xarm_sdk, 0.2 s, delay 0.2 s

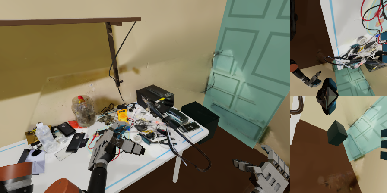R 565 -517 -8, 70 10 -70, -11 99 3, 141, tips -102 -34 150, -164 -201 127, -135 -219 125, -105 -237 123. L 512 52 178, 13 -72 -68, 76 51 -40, 145, tips -104 36 147, -157 205 127, -128 223 125, -95 235 127. Base. Camera 124 -1 655, 86 1 -51, 0 -100 -1
right.set_servo_cartesian([565.4, -517.0, -8.2, 177.4, 45.2, -175.8])
right.set_gripper_position(846)
right.move_thumb(-101.7, -33.7, 149.5)
right.move_index(-163.9, -200.5, 127.0)
right.move_middle(-134.8, -219.0, 124.7)
right.move_ring(-105.2, -236.6, 122.8)
left.set_servo_cartesian([511.8, 51.5, 178.2, -149.2, 37.9, 144.4])
left.set_gripper_position(849)
left.move_thumb(-103.9, 35.8, 147.1)
left.move_index(-157.0, 204.7, 127.0)
left.move_middle(-127.7, 222.9, 125.5)
left.move_ring(-94.9, 234.9, 126.5)
base.move(0.0, 0.0, 0.0)

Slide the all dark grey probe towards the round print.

right.set_gripper_position(847)
right.move_thumb(-101.7, -33.6, 149.6)
right.move_ring(-105.3, -236.8, 122.7)
left.set_servo_cartesian([511.8, 51.4, 178.0, -149.2, 37.9, 144.4])
left.set_gripper_position(847)
left.move_thumb(-104.5, 35.5, 147.1)
left.move_index(-157.1, 204.8, 127.0)
left.move_middle(-127.5, 222.6, 125.7)
left.move_ring(-94.6, 234.4, 126.8)
base.move(18.7, -7.6, 0.0)
